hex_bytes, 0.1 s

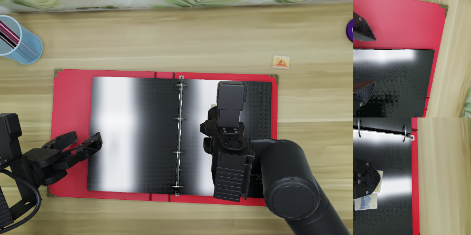R 73 690 50, 0 90 44, 100 3 -5, 0. L -238 666 -7, 36 83 42, 93 -38 -4, 70. Camera 720, -4 100 6, 100 4 0

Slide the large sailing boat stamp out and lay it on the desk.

84F7FA81D8087FB804FFF800800800800800800595
